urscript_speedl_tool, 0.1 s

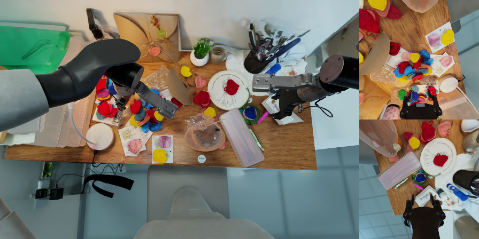R 306 642 189, -14 99 2, 15 0 99, 54. L -182 668 220, -19 98 4, -45 -6 -89, 54. Camera 756, -1 98 22, 100 1 0

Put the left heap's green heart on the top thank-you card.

speedl(in_tool([0.000, 0.000, 0.000, 0.00, 0.00, 0.00]), a=5) # right
rq_move(62) # right
speedl(in_tool([-0.049, -0.081, 0.015, -0.01, -0.09, 0.46]), a=5) # left
rq_move(65) # left
